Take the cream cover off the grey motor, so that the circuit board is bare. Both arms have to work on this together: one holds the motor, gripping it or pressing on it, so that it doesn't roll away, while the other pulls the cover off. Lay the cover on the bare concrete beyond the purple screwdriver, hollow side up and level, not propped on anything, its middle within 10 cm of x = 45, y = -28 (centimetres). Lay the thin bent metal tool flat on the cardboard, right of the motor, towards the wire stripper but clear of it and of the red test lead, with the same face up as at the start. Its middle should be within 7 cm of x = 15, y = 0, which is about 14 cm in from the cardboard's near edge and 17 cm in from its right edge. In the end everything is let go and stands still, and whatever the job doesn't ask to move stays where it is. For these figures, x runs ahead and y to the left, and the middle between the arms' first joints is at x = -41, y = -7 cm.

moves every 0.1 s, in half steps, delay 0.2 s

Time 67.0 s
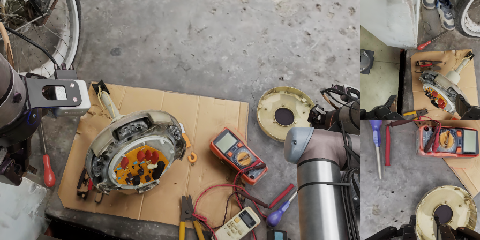C567 R594719333489598519435479573027 L444627293493600505523497597087

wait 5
R491498495501496497500
R482496488503494497500
R472494481505490496500
R466494477505488496500
R464492476507486497500
R461492475507486497500
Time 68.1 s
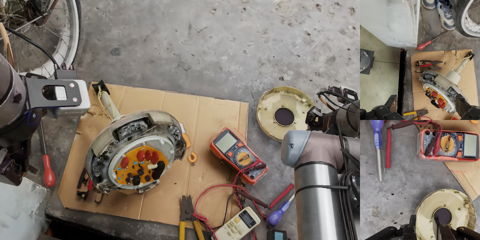C567 R591719331490598519432479571027 L444627293493600505523497597087

R461492475507486497500
R461492475506488498500
R460492473505488496500
R460492473505488496500
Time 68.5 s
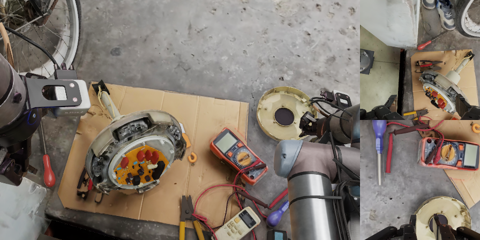C567 R587718328490597521428478566027 L444627293493600505523497597087

R460492473505486496500
R460492473507486495500
R460492473507486497500
R461492475507486497500
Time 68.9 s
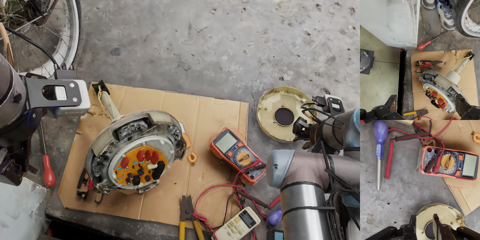C567 R582717325490597523424478562027 L444627293493600505523497597087

R461492475507486497500
R463492474506486498500
R463492474505486496500
R462492473505488496500
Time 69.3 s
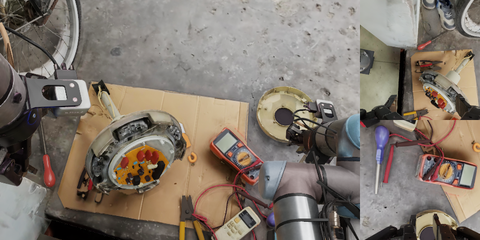C567 R577716322490596525421477556027 L444627293493600505523497597087

R460492473505488496500
R460492473507488495500
R460492473507486497500
R460492473507486497500
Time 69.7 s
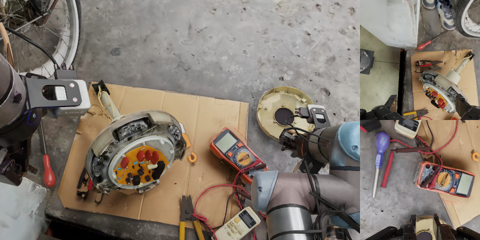C567 R572715318490596526417477552027 L444627293493600505523497597087

R460492473507486497500
R461492475506486498500
R461492475505486496500
R461492475505486496500
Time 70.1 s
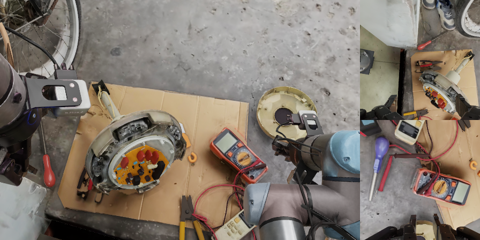C567 R567714315489595528414477546027 L444627293493600505523497597087

R461492475505486496500
R460492473507488497500
R460492473507488497500
R460492473507488497500
